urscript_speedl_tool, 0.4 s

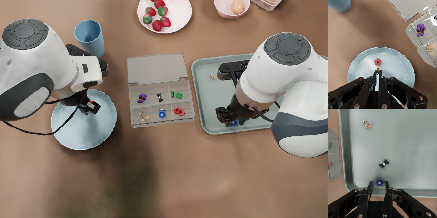R 194 725 246, -1 100 -3, 99 2 14, 35. L -229 712 277, 0 100 0, 87 0 -48, 9. Camera 750, -1 93 36, 100 1 0

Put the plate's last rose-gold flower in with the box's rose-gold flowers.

speedl(in_tool([-0.001, 0.001, 0.007, 0.00, 0.01, 0.00]), a=5) # right
rq_move(150) # right
speedl(in_tool([0.067, 0.150, -0.046, 0.00, 0.01, -0.66]), a=5) # left
rq_move(255) # left
